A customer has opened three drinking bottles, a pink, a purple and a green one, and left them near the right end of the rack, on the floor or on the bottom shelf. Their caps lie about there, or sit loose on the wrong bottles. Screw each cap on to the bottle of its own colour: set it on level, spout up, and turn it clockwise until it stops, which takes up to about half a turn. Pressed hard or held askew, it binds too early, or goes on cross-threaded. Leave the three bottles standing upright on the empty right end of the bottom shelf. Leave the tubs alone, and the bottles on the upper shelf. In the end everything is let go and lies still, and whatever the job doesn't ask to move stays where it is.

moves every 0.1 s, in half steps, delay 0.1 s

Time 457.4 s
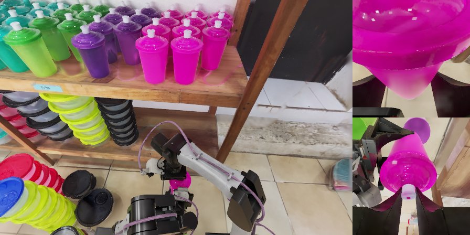C549 R512679319493600496485503599021 L512708320506515599600502494070

R498504498499382506490
R496506499499374506490
R495506497499376504490
R493506495499380504490
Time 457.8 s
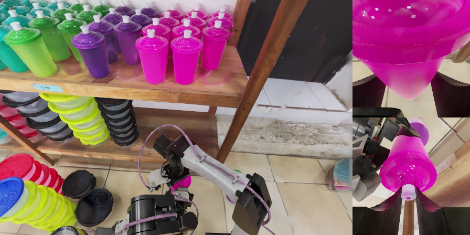C549 R512680319493599491434502575021 L512708320506514599600502494070

R493500497501416504490
R493498497498450502490
R495498497498474500490
R495498497498488500490
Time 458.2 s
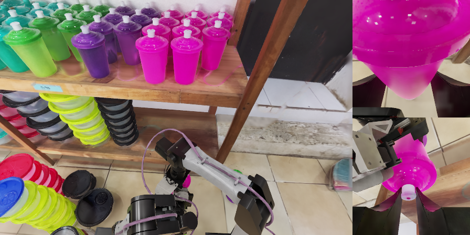C549 R511680319495599490413501549021 L512708320506514599600501494070

R497498496498494500490
R497498496
R497498496
R497498496
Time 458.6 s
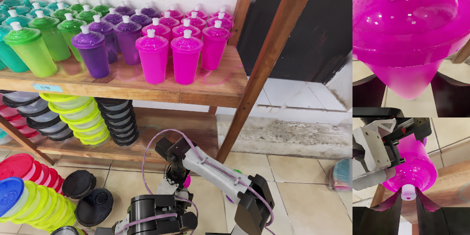C549 R511680319495599489411501546021 L512708320506514599600501494070

R497498496
R497498496
R497498496
R498498498
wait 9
R498502500500500502506
R498506502
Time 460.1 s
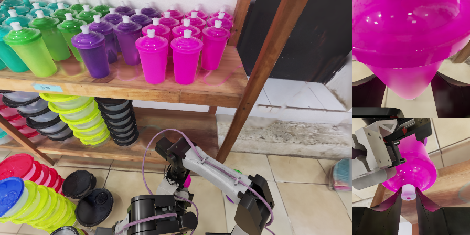C549 R511679319495599489411501546021 L512708320506514599600501494070

R498508500500534500500
R500508500497568496500
R502510500497598495500
R502508500499612494500
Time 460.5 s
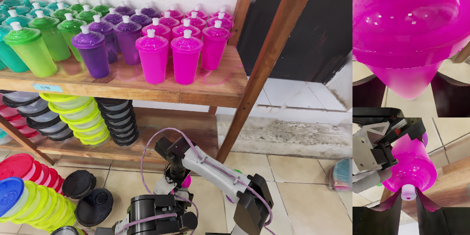C549 R512680319494599489425503566022 L512708320506515599600502494070

R502506500499618494500
R502506502498620492500
R502506502500622492500
R502506502500624492500
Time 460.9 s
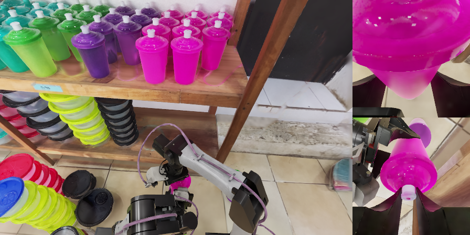C549 R512680319492599492465505594021 L512708320506515599600502494070

R502504502502590491500
R502506502503556493500
R503506504503528495500
R503506505503514495500
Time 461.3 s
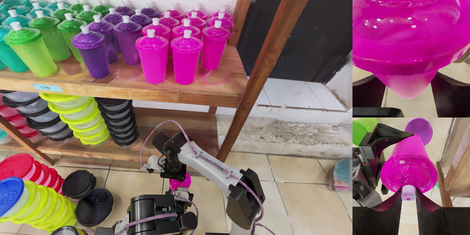C549 R512680318492600495507506600021 L512708320506515599600502493070

R503506505503508495500
R503506505503506495500
R503504505504504497500
R503504505
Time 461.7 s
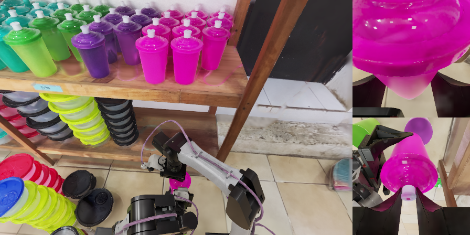C549 R512680318492600495511506599021 L512708320506515599600502493070

R503504505
R503504505
R503504505
R503504505
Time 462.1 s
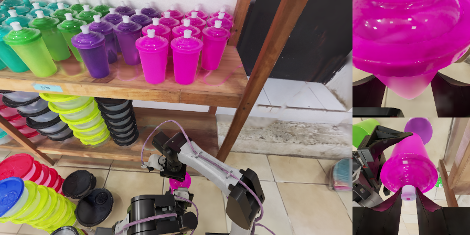C549 R512680318493600496512505599021 L512708320506515599600502493070

R503504505
R503504504
R503504504
R502504502500524498490
R502502502497550496490
R502502500495572497490
R500500500493586497490
R498498500494592499490 L496500501
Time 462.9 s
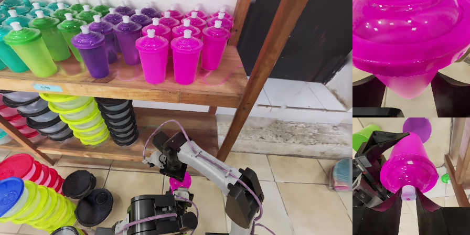C549 R512681318494600498537505593021 L512709320507515599600501492070

R498498500492594500490 L494498501
R498498498492596500490 L494498501
R500500500500500500490 L492498502
R500500500500500500490 L492496502
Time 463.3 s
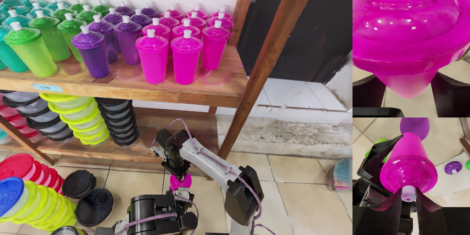C549 R513681318494600498566505575021 L513709320508516598600502491070

R502500502500494500490 L492496502
L494498501
L494498501
R502486498 L494498501
R504472497 L494498501
R502474500 L494498501
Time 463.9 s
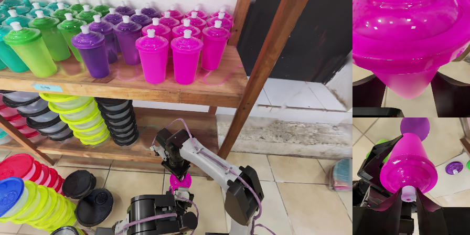C549 R512680319494600499563505577021 L512708320507515599600502493070

R502480502
R504482499 L502504498
R506484499 L502504498
R506484499 L502504500
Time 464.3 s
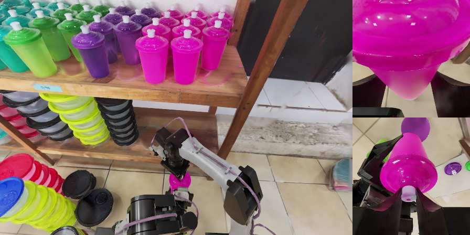C549 R512680319494600498562505578021 L512708320505514599600502494070

R506484499 L502504500
R506484499 L502504500
R506486499 L502504498
R504486501 L502506498
R504488501 L502506500
